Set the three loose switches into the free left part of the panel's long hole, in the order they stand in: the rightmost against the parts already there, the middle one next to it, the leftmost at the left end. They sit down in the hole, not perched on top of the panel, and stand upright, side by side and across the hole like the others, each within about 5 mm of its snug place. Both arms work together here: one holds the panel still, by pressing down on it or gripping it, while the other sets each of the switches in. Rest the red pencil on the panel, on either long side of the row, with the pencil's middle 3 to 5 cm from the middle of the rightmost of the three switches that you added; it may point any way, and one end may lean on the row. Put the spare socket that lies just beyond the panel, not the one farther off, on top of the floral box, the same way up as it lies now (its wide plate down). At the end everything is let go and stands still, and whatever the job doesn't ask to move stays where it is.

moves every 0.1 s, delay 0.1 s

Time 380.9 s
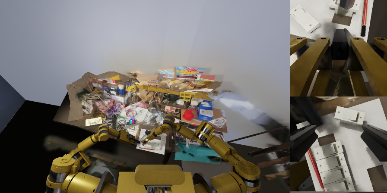C549 R500789379462590521553502585071e600725350 L491797370567574502503500400000e377750330

R493497520502516499500e482484501
R494496512502509500500e489490500
R498498504e496496500
R499499500
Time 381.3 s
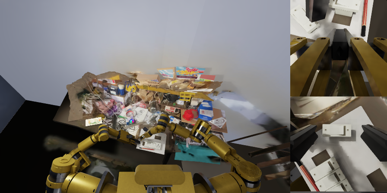C549 R498789386468590531569500572071e593720351 L491797370567574502503500400000e377750330

hold
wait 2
R499502500
R497505499
R497506498
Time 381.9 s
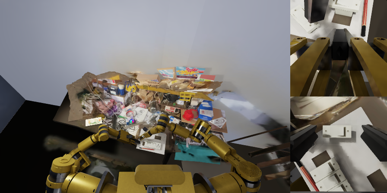C549 R497789387468589531569500572071e593720351 L491797370567574502503500400000e377750330

R498505497
R499503498
R499503500
R499504501
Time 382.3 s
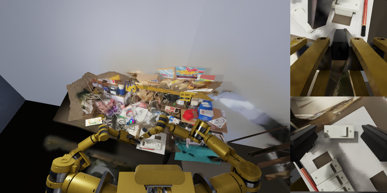C549 R496790386468589531569499572071e592720350 L491797370567574502503500400000e377750330

R499505500
R499504500
R500504500
R500504500
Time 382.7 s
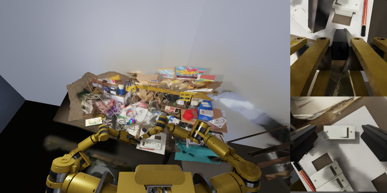C549 R496792387468589531569500572071e592721350 L491797370567574502503500400000e377750330

R500503500
R500503500
R500503500
R500503500
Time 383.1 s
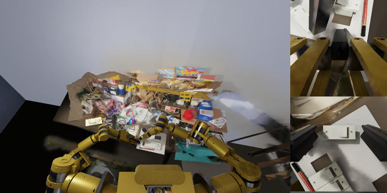C549 R496793387468589531569500572071e592721349 L491797370567574502503500400000e377750330

R499503500
R499503500
R500502500
R500502500
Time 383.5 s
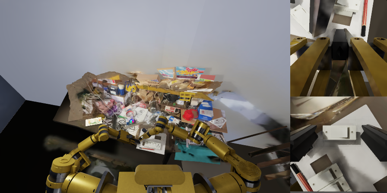C549 R495794387468589531569500572071e592722349 L491797370567574502503500400000e377750330

R499503501
R500503501
R500502500
hold
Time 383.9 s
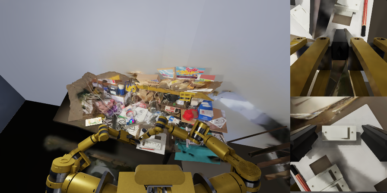C549 R495795387468589531569500572071e592722349 L491797370567574502503500400000e377750330

hold
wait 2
R500500499500500500479
R500500500499500500479
R500500500499500500486
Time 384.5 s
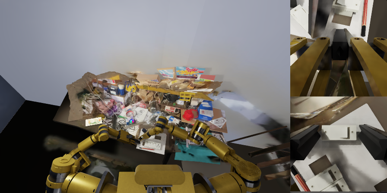C549 R495795387468590531569500572059e592722349 L491797370567574502503500400000e377750330

R500500500500501500494
R500500500500501500494
R500500500500500500494
R500494501500500500504
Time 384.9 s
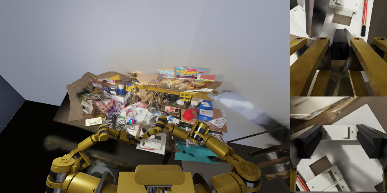C549 R495795387468590531569500572055e591722349 L491797370567574502503500400000e377750330

R500489501
R499478501
R499468501
R499479502
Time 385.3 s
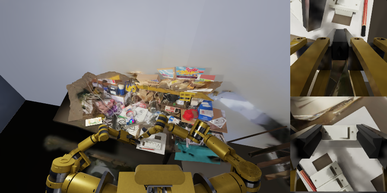C549 R496790387469590530569500572055e591719350 L491797370567574502503500400000e377750330

R499493502
hold
hold
R500501498500498500500e502502500
R500503492500492500500e507503502
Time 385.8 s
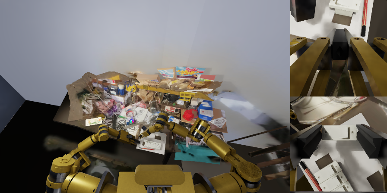C549 R495785387468590531569500573055e591717351 L491797370567574502503500400000e377750330

R501504486499486499500e512504503
R503505481499481499500e514505504
R503504477499478500500e518506504
R506504477500479500500e518506504
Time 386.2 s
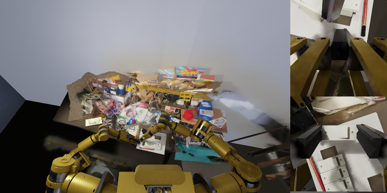C549 R494787379462590521548500588055e595719352 L491797370567574502503500400000e377750330

R506503480500481501500e517505503
R505502484500484501500e513504503
R504501491500491500500e508502501
R501500497e502501500
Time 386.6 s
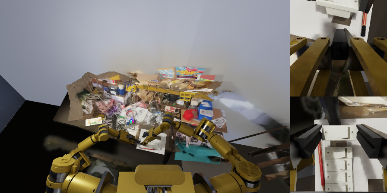C549 R496787371457590510523500597055e601721353 L491797370567574502503500400000e377750330

hold
hold
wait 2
R501503500
R502506500
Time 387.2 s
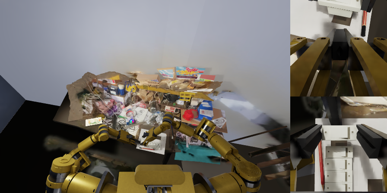C549 R496787371457590510522500598055e601721353 L491797370567574502503500400000e377750330

R502506500
R502506500
R501505499
R501505499
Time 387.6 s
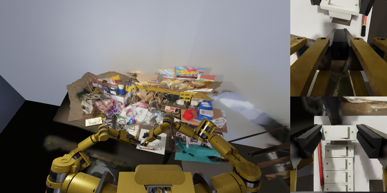C549 R497790371457590509522500598055e602722353 L491797370567574502503500400000e377750330

R501504500
R501504500
R501504500
R501503500
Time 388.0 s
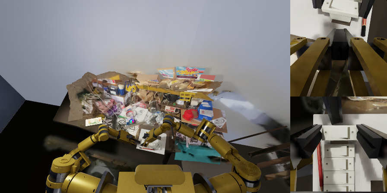C549 R497791371457590509522500598055e603723352 L491797370567574502503500400000e377750330

R501503500
R501503500
R501502499
R501502500500501500500
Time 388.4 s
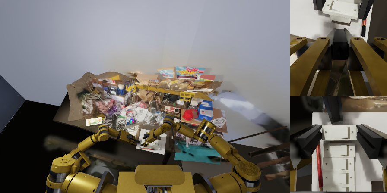C549 R497792371457590509522500598055e603724352 L491797370567574502503500400000e377750330

R501502500
R501502499
R500503500
R500503500
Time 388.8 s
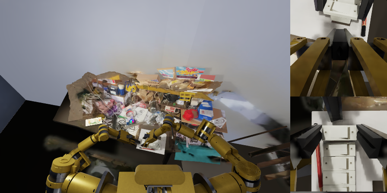C549 R498793370457590510522500597055e603724352 L491797370567574502503500400000e377750330

R501502499
R501502500
R501503500
hold
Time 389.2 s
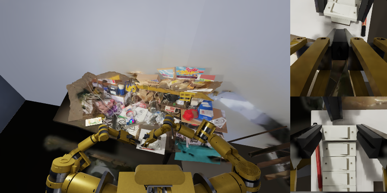C549 R498794370457590510522500597055e604725352 L491797370567574502503500400000e377750330

hold
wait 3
R500501500
R500502500
R500502500
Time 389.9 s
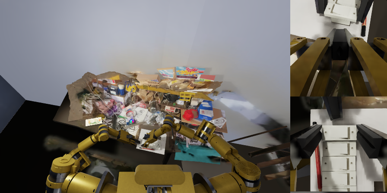C549 R498795370457590510523500597055e604725352 L491797370567574502503500400000e377750330

R501502500
R501503500
R501503500
R500502499
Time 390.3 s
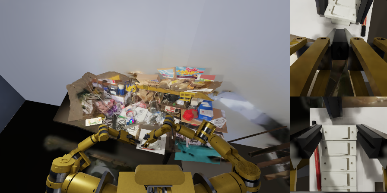C549 R498796370457590510523500597055e604725352 L491797370567574502503500400000e377750330

hold
hold
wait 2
R500500500501500500516
R500500500501500500516
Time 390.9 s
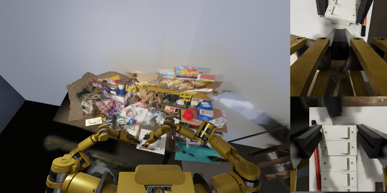C549 R498796370457590510522500597057e604726351 L491797370567574502503500400000e377750330

R500500500500499500513
hold
hold
hold
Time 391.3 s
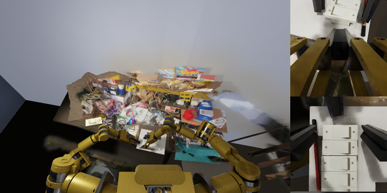C549 R498796370457590510522499598070e604726352 L491797370567574502503500400000e377750330

hold
R500495500
R499489500
R498480501
R498474500
R498483500
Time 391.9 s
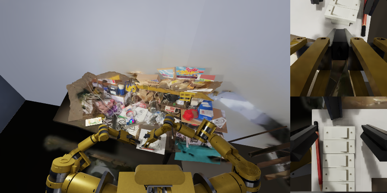C549 R499791370458590510522500598070e604724353 L491797370567574502503500400000e377750330

R499495501
hold
hold
R510483498 L500485500500499500540
R521467497 L500470500500499500540
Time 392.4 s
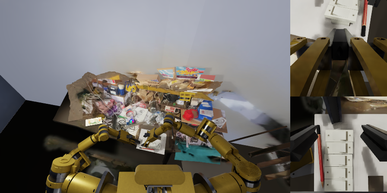C549 R499787369457590510522500598070e604721354 L490796370567574502503499400005e377750330

R524461500 L504464510500493502540
R524460500 L507463520499486504536
R524460501 L511461522499485503523
R524460500 L511460521499484503511
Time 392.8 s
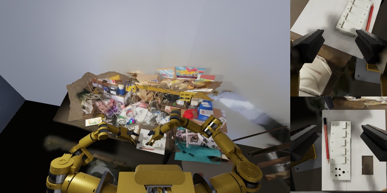C549 R509771367457590509521500598070e610714358 L490783375562578509519497402058e382745338

R524460501 L512460520499484504500
R524460501 L513460520499485504500
R524460501 L513459520500485503500
R524460500 L512459520500485503500
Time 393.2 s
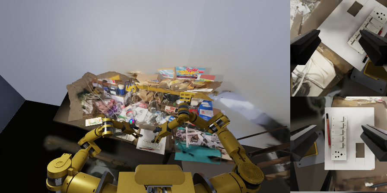C549 R519755366457590509521500598070e616706361 L493768384553582522544495410064e395736348

R513476502 L509475511500493501500
R503493503 L506490503
L501499500e505501499
Le505502499
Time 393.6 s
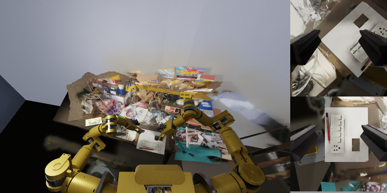C549 R524746366457590510521499598070e619700363 L496760388549583527553496415064e404729353

L502499498
hold
hold
L503503500499500501500e504498501
L511510500497499502500e507494503
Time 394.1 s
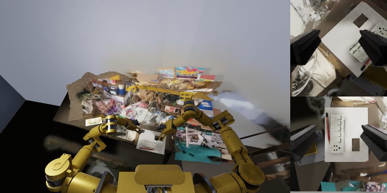C549 R524746366457590510521499598070e619700363 L496760388549583526553496415064e405729353

L520518502496497503500e512488505
L525526505494495504500e516483507
L526532510494493506500e520478508
L523536519495491507500e523475508
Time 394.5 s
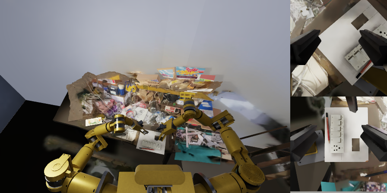C549 R524746366457590510521499598070e619700363 L505770389543587522558492419064e410724355

L517536529497488506500e524474506
L510532540499485505500e523474505
L502525548502484505500e523474503
L496515552504485504500e522476502
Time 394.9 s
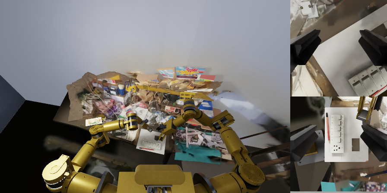C549 R524746366457590510521499598070e619700363 L512785402532591525573493432064e419714358

L493508550505487503500e518480501
L494501540505489501500e513485500
L496498525504494500500e507491500
L498498510e503497500
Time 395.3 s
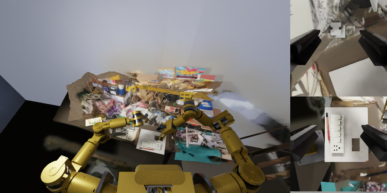C549 R524746366457590510521499598070e619700363 L510788421524590536584499446064e426706358

hold
hold
hold
hold
L500503500500500501486
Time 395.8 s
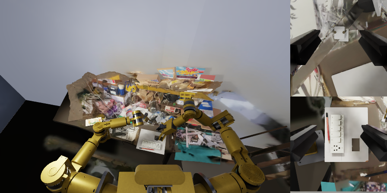C549 R524746366457590510521499598070e619700363 L509788422524590537585499447064e426705358

L501506501500500501486
L501506501500500500490
L500506501
L500505500
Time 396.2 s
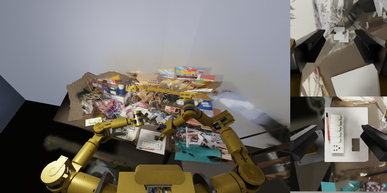C549 R524746366457590510521499598070e619700363 L510789423523590537585500448049e427706358

L500505500
L501505501
L500504501
L500503500
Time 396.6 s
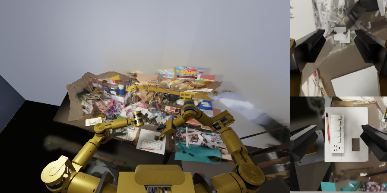C549 R524746366457590510521499598070e619700363 L510791423523590537585500448049e428707357

L501503500
L501504500
L500503501
L500503501
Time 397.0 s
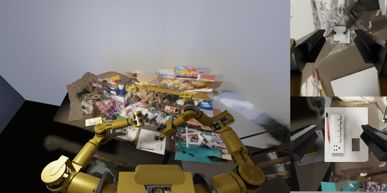C549 R524746366457590510521499598070e619700363 L510792424523590537585500448049e428707357

L501502500
L501502500
L500503500
L500503500
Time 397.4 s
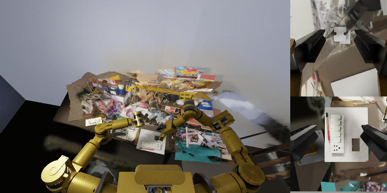C549 R524746366457590510521499598070e619700363 L510793424523590537585500448049e429708357

L500503500
L500502501
L501502501
L501502500
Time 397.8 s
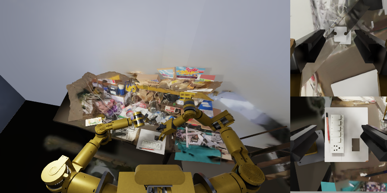C549 R524746366457590510521499598070e619700363 L510794424523590537585500448049e429708356

L500502500
hold
Le500495501
Le500495502
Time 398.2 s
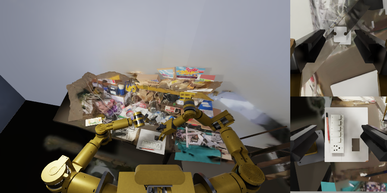C549 R524746366457590510521499598070e619700363 L511795424523590537585500448049e429708356

hold
hold
hold
hold
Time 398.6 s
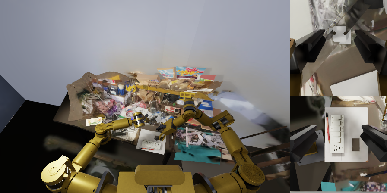C549 R524746366457590510521499598070e619700363 L511795424523590537585500447049e429708356

hold
hold
hold
L500500499500501500463
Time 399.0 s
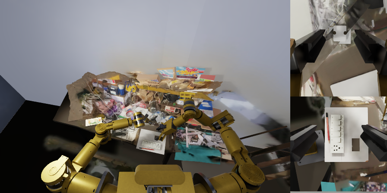C549 R524746366457590510521499598070e619700363 L510795424523590537585500447049e429707356

L500500500500500500463
L500500500500500500475
L500500500500500500493
L500500500500500500493
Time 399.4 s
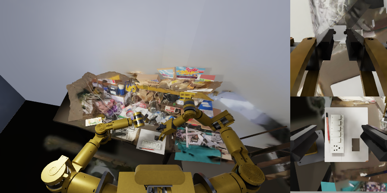C549 R524746366457590510521499598070e619700363 L510795424523590537585500447020e429707357

L501500499500501500493
L499494501
L498488503
L499475502
L500463501500499500490
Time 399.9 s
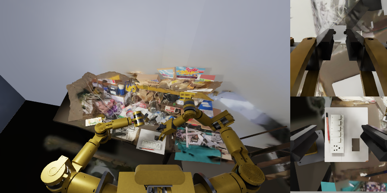C549 R524746366457590510521499598070e619700363 L510792424523590537585500447020e429706357

L501475502
L501492502
hold
hold
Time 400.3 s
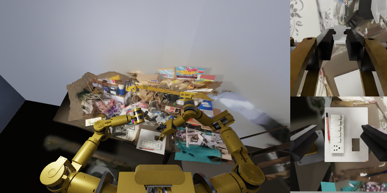C549 R524746366457590510521499598070e619700363 L510784425523590537585500448020e428701358

hold
L496501506e498500501
L482503522499499500490e496499501
L466504540499497500490e494499502
L456504548500495500490e493499503
L457502544501495500490e492498503
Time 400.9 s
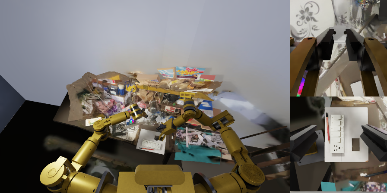C549 R524746366457590510521499598070e619700363 L500786436522590537586500449020e427701359

L470500529501497500490e494499502
L487500512e496500501
L497500502
hold
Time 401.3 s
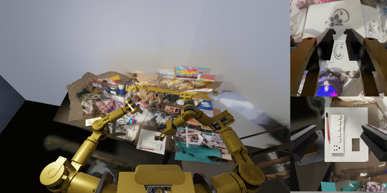C549 R524746366457590510522499598070e619700363 L491786446521590538588500452020e426700359

hold
hold
hold
L500503501
L501505501
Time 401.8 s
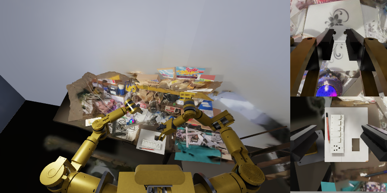C549 R524746366457590510522499598070e619700363 L491786446521590538588500452020e426700359

L502506500
L502505499
L501504499
L501504500
